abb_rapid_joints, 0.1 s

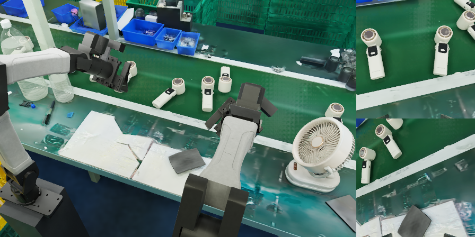R joints -1 68 58 -40 -14 27, 294 -223 170, 62 23 -75, -22 -86 -46, 74. L joints -12 93 71 -22 0 -1, 420 187 145, 71 -16 -69, -21 -98 1, 74. Camera -269 -307 811, 66 25 -71, 35 -94 0
T_ROB_R: MoveAbsJ [-0.8,68.2,57.5,-39.7,-13.9,27.1], vmax, fine, tool0;
T_ROB_R: g_MoveTo 73.5;
T_ROB_L: MoveAbsJ [-12.4,93.4,71.5,-22.0,0.1,-0.5], vmax, fine, tool0;
T_ROB_L: g_MoveTo 74.0;

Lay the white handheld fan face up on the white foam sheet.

T_ROB_R: MoveAbsJ [-2.0,65.2,43.0,-29.5,-28.4,48.1], vmax, fine, tool0;
T_ROB_L: MoveAbsJ [-16.6,108.0,78.7,-9.4,0.2,-0.2], vmax, fine, tool0;
